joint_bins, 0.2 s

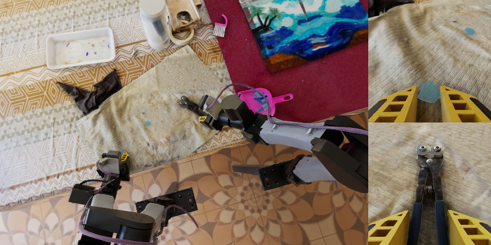R joints 35 96 31 22 -9 -9, 292 7 16, 49 54 -68, 74 -67 1, 41. L joints 63 93 23 -8 60 76, 221 347 13, 81 -30 -50, -35 -94 0, 22. Camera 129 131 802, 18 -5 -98, -26 -97 0

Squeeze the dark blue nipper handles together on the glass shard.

128 126 129 124 127 129 96 125 124 133 115 123 127 47
